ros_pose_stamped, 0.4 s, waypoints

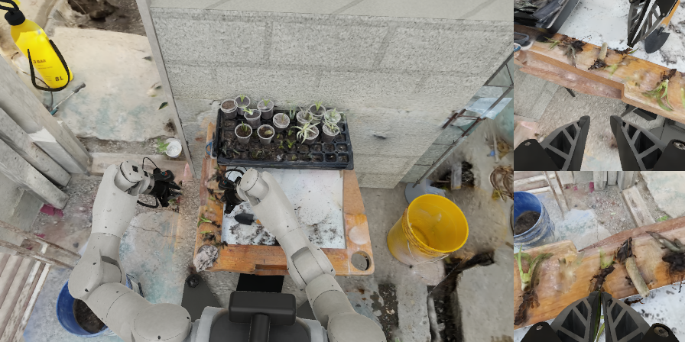R 500 152 75, 11 55 -83, 97 -23 -3, 5. L 500 317 136, 21 -49 -85, -93 -38 -1, 21. Camera -12 15 1296, 47 1 -88, 5 -100 2
right_pose: {position: {x: 0.5004, y: 0.1520, z: 0.0752}, orientation: {x: -0.753, y: -0.588, z: -0.222, w: 0.192}}
right_gripper: {position: 0.0054}
left_pose: {position: {x: 0.5004, y: 0.3166, z: 0.1360}, orientation: {x: 0.797, y: -0.537, z: 0.231, w: 0.151}}
left_gripper: {position: 0.0214}

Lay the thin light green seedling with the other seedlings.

right_pose: {position: {x: 0.4945, y: 0.1801, z: 0.0512}, orientation: {x: -0.746, y: -0.595, z: -0.222, w: 0.199}}
right_gripper: {position: 0.0216}
left_pose: {position: {x: 0.4933, y: 0.3272, z: 0.1418}, orientation: {x: 0.801, y: -0.524, z: 0.243, w: 0.158}}
left_gripper: {position: 0.0220}
